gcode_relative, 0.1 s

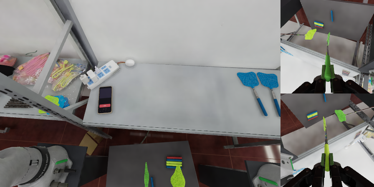R -296 -228 201, 65 36 -67, -2 89 45, 12. L -334 144 197, 63 -28 -72, -5 91 -40, 11. Camera 62 65 659, 43 6 -90, 8 -100 -3

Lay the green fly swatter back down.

T1 G91 G1 X-1.4 Y-4.6 Z6.8 A1.6 B-2.1 C-3.3 S0.0
T2 G91 G1 X0.9 Y-7.5 Z7.0 A-2.1 B-1.5 C3.1 S0.0
